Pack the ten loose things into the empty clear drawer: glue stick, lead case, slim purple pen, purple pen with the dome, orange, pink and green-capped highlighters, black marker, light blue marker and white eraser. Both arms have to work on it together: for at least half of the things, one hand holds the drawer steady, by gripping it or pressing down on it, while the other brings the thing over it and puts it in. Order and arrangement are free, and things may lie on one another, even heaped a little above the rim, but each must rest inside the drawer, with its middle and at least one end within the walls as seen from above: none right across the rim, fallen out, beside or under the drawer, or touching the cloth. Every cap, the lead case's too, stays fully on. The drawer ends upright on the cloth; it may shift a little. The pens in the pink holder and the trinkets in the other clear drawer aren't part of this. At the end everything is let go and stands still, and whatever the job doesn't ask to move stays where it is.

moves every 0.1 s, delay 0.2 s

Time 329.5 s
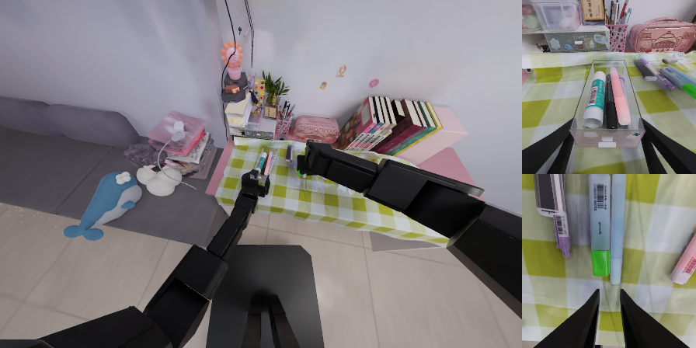C559 R548640333500600510600501491027e601570283 L500640335530525592595500469071e445607229

R506512502
R503512501
R502508502
R504504502
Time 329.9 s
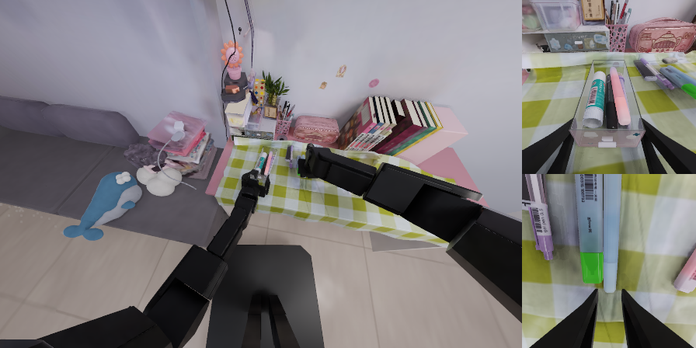C559 R551645333502600510599499490027e601572282 L500640335530525592595500469071e445607229

R505500502
R508498501
R511498502
R512498502
